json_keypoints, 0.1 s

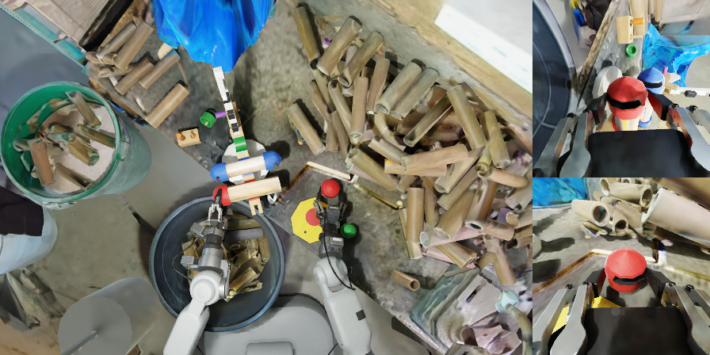R 574 -230 25, 88 -13 -46, -14 -99 0, 67. L 556 137 130, 88 -14 -45, 46 10 88, 67. Camera 518 -3 1321, 8 0 -100, -2 -100 0
{"right": {"points": [468.3, -215.4, 79.8, 579.9, -187.4, 24.6, 567.6, -273.5, 24.5]}, "left": {"points": [450.1, 153.3, 183.4, 576.2, 141.0, 168.1, 536.1, 132.5, 91.4]}}

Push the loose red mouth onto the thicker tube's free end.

{"right": {"points": [468.2, -217.3, 108.5, 577.2, -210.3, 53.7, 570.5, -255.9, 53.8]}, "left": {"points": [450.1, 153.4, 183.4, 566.8, 139.1, 150.0, 545.6, 134.6, 109.5]}}
